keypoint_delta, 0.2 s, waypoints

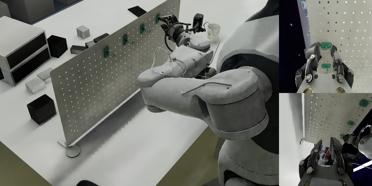R 201 818 1038, -84 7 53, -21 -95 -22, 25. L 102 667 1166, -44 0 90, 0 100 0, 31. Camera 989, 0 67 74, 100 0 0

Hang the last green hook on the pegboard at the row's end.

R500500500501504501499496499 L502500499502503501502494501
